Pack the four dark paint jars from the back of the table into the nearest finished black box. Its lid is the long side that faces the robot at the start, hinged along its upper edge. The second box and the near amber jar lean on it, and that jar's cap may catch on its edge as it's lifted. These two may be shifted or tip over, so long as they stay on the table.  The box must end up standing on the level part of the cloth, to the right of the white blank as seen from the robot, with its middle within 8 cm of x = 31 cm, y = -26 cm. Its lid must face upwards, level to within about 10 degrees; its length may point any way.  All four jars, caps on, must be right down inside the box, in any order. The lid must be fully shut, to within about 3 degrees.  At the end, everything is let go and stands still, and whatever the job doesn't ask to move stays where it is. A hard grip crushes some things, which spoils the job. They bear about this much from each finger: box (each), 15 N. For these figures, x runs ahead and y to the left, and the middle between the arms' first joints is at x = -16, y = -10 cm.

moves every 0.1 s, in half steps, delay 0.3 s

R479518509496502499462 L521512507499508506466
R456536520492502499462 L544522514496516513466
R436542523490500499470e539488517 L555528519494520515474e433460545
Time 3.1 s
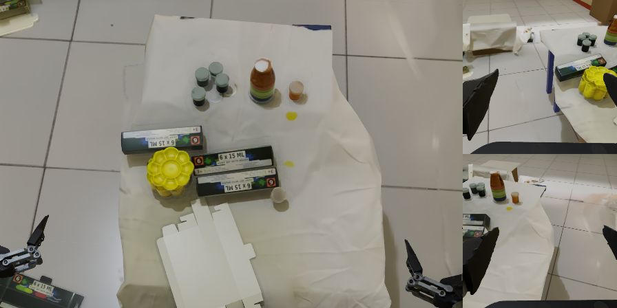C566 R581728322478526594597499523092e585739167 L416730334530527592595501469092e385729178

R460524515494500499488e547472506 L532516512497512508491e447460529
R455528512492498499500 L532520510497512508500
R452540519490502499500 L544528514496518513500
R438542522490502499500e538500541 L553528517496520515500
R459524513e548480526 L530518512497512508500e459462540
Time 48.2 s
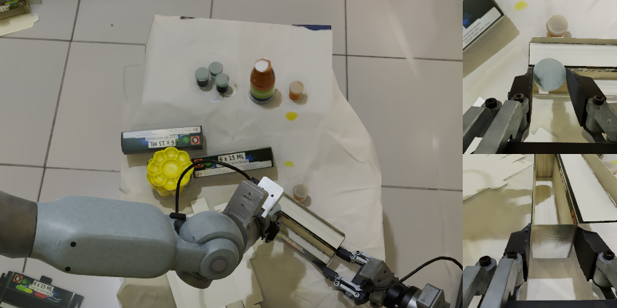C566 R543786328424532556560501580036e630696230 L521770346536581547580499440029e412669306

L502514502
L502520502
L500520500
L500520498
L500520500
L500520500
L500520500
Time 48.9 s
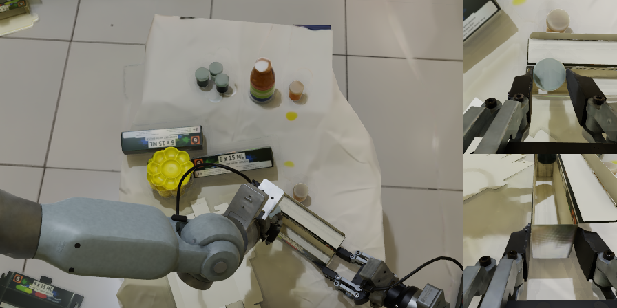C566 R543786328424532556560501580036e630696230 L522774346536581547580499440029e413672307

L500518500
L500516500e498520500
L500516500e496520501
L500514500
L500512500
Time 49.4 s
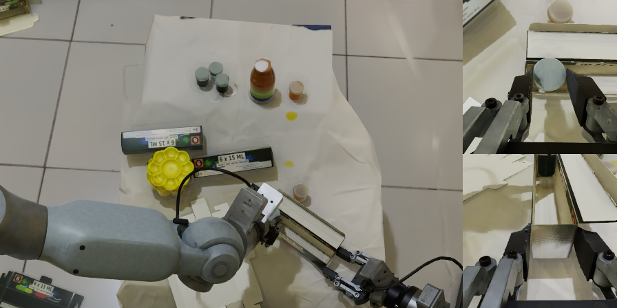C566 R543786328424532556560501580036e630696230 L522778346537580547580499439029e414674307

L500512500
L498514498
L496514497
L497508496
L497506496
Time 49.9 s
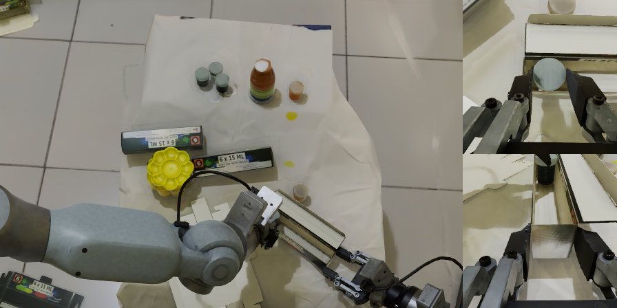C566 R543786328424532556560501580036e630696230 L521781346536580547580499440029e414677307

L497506496
L497506496
L497506496
L497506496
L497506496
L497506496
L500502500498500500514
L501496504498500500507
L500492502
L501486504
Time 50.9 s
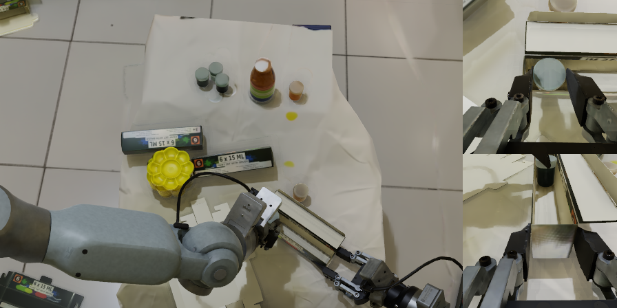C566 R543786328424532556560501580036e630696230 L521782346537580547580499440031e413677307

L496450515500502500500
L489416526
L483430553504504497500e462478485
L476474560502508500500e466502486
L465498567500504500500
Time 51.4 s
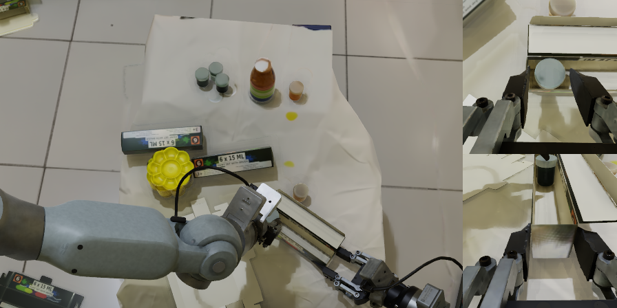C566 R543786328424532556560501580036e630696230 L520773348536581546579499439036e411675306

L480492547
L478492547502502500500
L477494556500508502500
L462492576502504502500
L477490552
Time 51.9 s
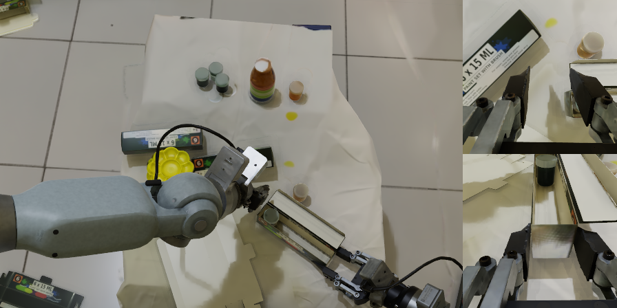C566 R543786328424532556560501580036e630696230 L516769360540581543575498434036e405672304

L474494548500502500500
L475494556500506500500
L462490578502504502500
L476492548e512476502
L476492548502500500500e515476504
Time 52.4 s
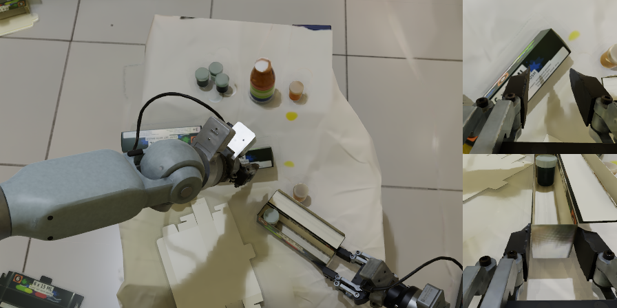C566 R543786328424532556560501580036e630696230 L509768374542581542572499430036e404670303

L477492556500506500500
L462492576502504502500
L475490552
L476494548502502502500
L475494556500508500500e530490510
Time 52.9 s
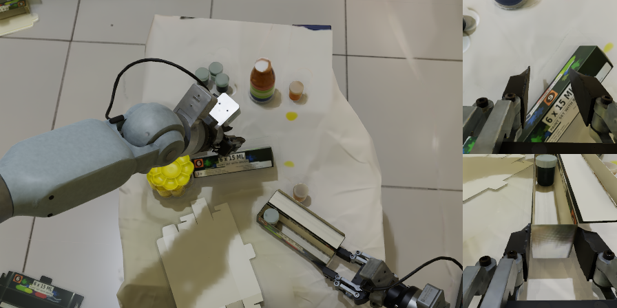C566 R543786328424532556560501580036e630696230 L502767387544581540568499427036e407667304

L463492573500504500500e534492512
L471490554
L475490552502502502500
L475496556500506502500
L465492569502504502500
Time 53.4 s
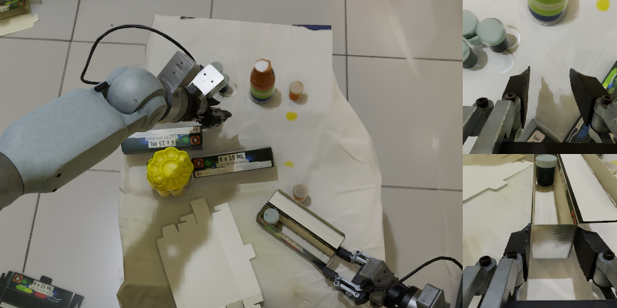C566 R543786328424532556560501580036e630696230 L496765400545580539566499425036e412667306

L472492550
L477494541502500500500
L485496536500504500500
L481496537
L482494535
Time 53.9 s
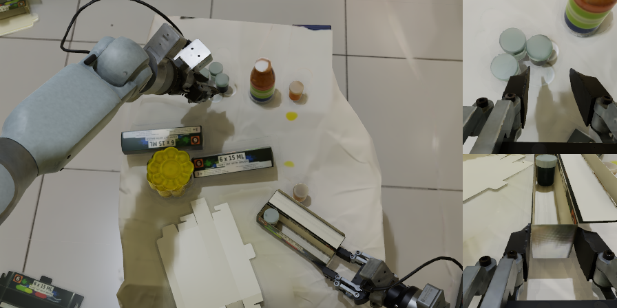C566 R543786328424532556560501580036e630696230 L491765411547581536562499421036e419670308

L487496526502500500500
L492496519
L492496517
L492496517502502500500
L492498515
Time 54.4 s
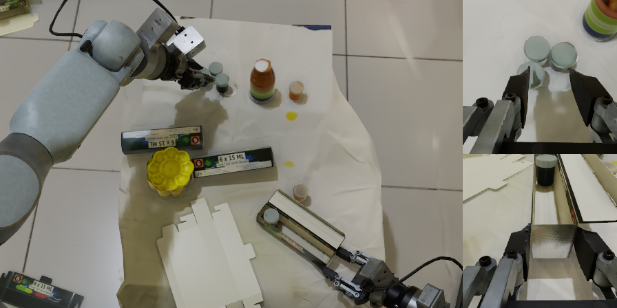C566 R543786328424532556560501580036e630696230 L488764417547581535561499420036e424673310

L490498515
L497498510
L499498506
hold
hold
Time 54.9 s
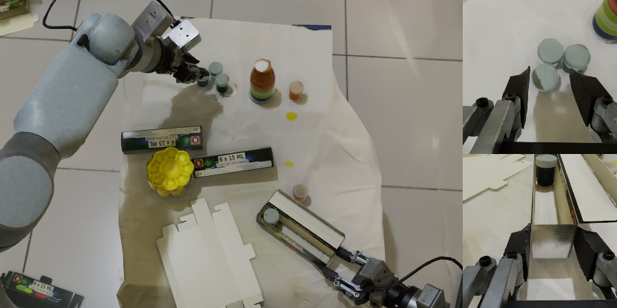C566 R543786328424532556560501580036e630696230 L486764421548580536560500420036e427676310

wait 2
L502510500500502500506
L502518500500502500506
L498522500500500502505
L498516500
L500508502
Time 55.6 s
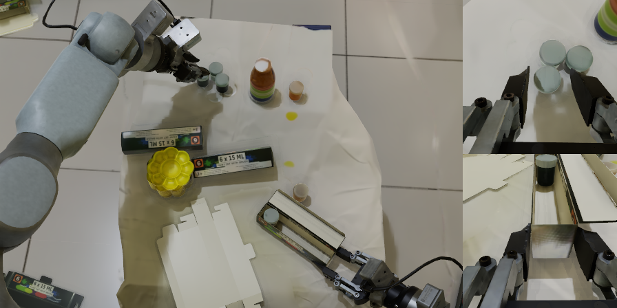C566 R543786328424532556560501580036e630696230 L487766421548580535559500419040e428677311

L500508502
L500512502
L498516500
L500512498
hold
